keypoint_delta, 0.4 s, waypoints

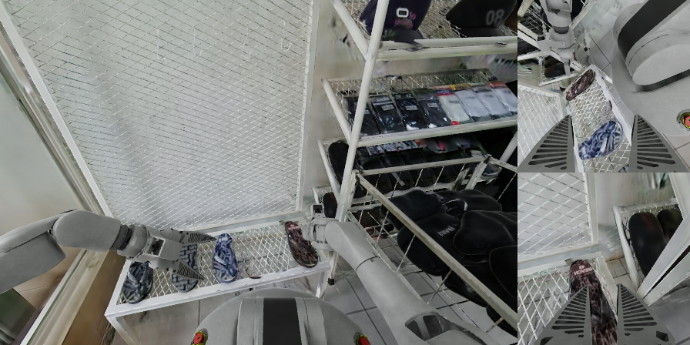R 203 688 655, 8 70 71, 100 -3 -9, 47. L -178 538 412, 59 74 33, -24 55 -80, 101. Base. Camera 814, -2 51 86, 100 4 0

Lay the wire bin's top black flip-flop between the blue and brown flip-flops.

R509416488504482518512482512 L500500500499502497501497504 B500500500
